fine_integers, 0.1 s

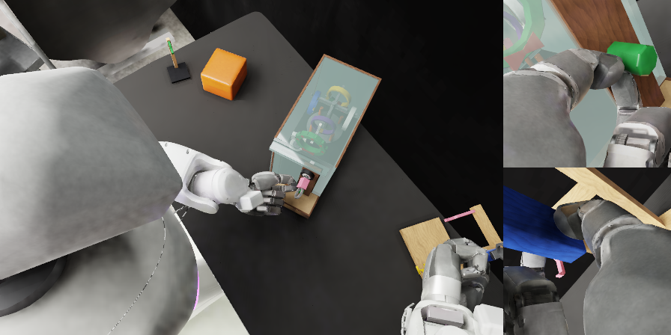R 560 -401 282, 92 -33 -19, -34 -94 -2, 12, tips -45 -82 191, -43 -102 191, -23 -75 100, -5 -78 94, 15 -85 83. L 457 -51 105, 84 -54 7, -7 -24 -97, 0, tips -34 93 187, -35 98 186, -17 76 102, 2 79 96, 21 80 84. Camera 180 -208 948, 24 29 -93, 77 -64 0
55962,-40073,28185,22354,-4106,18530,1243,-4514,-8171,19133,-4266,-10208,19147,-2320,-7491,9966,-460,-7831,9427,1508,-8498,8328,45654,-5135,10494,-10731,14879,-18356,0,-3426,9285,18703,-3539,9778,18632,-1687,7637,10221,189,7857,9570,2139,8025,8434

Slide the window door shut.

55964,-40068,28196,22356,-4110,18502,0,-4520,-8119,19165,-4266,-10207,19146,-2320,-7491,9966,-456,-7825,9434,1508,-8498,8328,45769,-5349,10508,-10708,14873,-18357,10,-3430,9278,18710,-3541,9783,18636,-1690,7642,10215,189,7857,9570,2139,8026,8434
